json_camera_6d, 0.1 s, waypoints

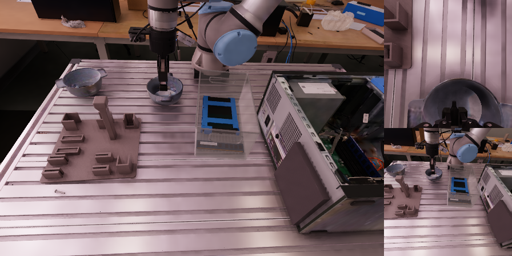R -92 -140 675, -7 74 66, -8 -67 74, 15. Camera 466, 5 -68 -73
{"arm": {"position": [-0.092, -0.140, 0.675], "rotation": [-0.994, -0.003, -0.108, -0.078, -0.668, 0.740], "gripper": 0.015}}

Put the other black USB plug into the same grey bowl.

{"arm": {"position": [-0.100, -0.154, 0.660], "rotation": [-0.993, 0.000, -0.115, -0.086, -0.667, 0.740], "gripper": 0.000}}
